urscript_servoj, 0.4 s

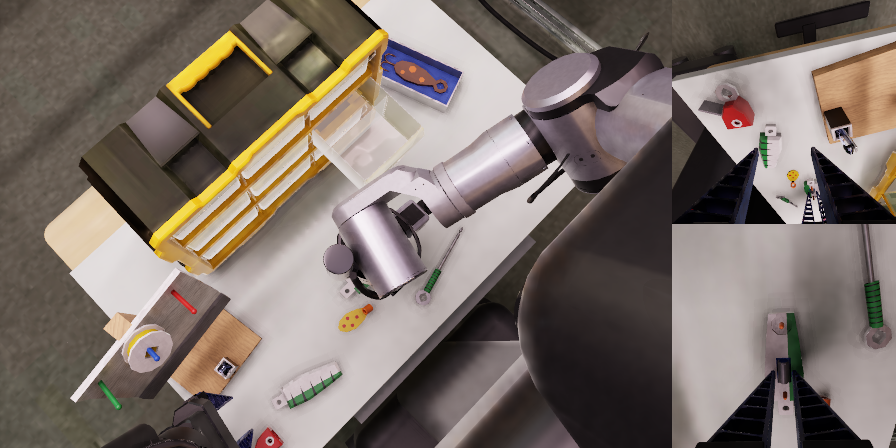R joints -44 -18 79 -75 -37 68 77, 225 -42 28, 0 -9 -100, -100 2 0, 20. L joints -15 66 -54 -97 73 42 -14, 205 262 87, -1 -28 -96, 98 -18 5, 55. Camera 178 82 1016, 14 -14 -98, -71 -71 0
servoj([-0.7650, -0.3084, 1.3764, -1.3170, -0.6424, 1.1859, 1.3492]) # right
rq_move(207) # right
servoj([-0.2704, 1.1445, -0.9444, -1.6991, 1.2730, 0.7365, -0.2465]) # left
rq_move(120) # left

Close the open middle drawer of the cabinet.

servoj([-0.7773, -0.3551, 1.3635, -1.4428, -0.6489, 1.2564, 1.3822]) # right
rq_move(211) # right
rq_move(119) # left
